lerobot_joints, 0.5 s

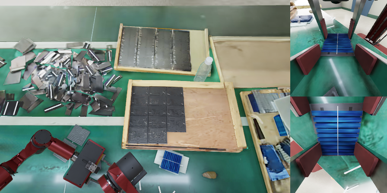R joints 147 -125 -113 -29 2 92 -20, 394 106 15, 0 0 -100, 88 -48 0, 60. L joints -122 -77 143 -43 78 -79 -62, 422 161 17, -42 -78 -46, -88 47 0, 66. Camera 404 8 804, 42 1 -91, 1 -100 -1
{"right_j1.pos": 146.8, "right_j2.pos": -125.0, "right_j3.pos": -113.2, "right_j4.pos": -28.8, "right_j5.pos": 2.3, "right_j6.pos": 91.8, "right_j7.pos": -19.9, "right_grip.pos": 65, "left_j1.pos": -121.5, "left_j2.pos": -76.7, "left_j3.pos": 142.8, "left_j4.pos": -43.5, "left_j5.pos": 78.1, "left_j6.pos": -79.3, "left_j7.pos": -62.0, "left_grip.pos": 72}

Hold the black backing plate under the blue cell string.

{"right_j1.pos": 146.7, "right_j2.pos": -124.9, "right_j3.pos": -113.2, "right_j4.pos": -29.0, "right_j5.pos": 2.4, "right_j6.pos": 92.1, "right_j7.pos": -20.0, "right_grip.pos": 87, "left_j1.pos": -121.5, "left_j2.pos": -76.7, "left_j3.pos": 142.8, "left_j4.pos": -43.5, "left_j5.pos": 78.1, "left_j6.pos": -79.3, "left_j7.pos": -62.0, "left_grip.pos": 62}
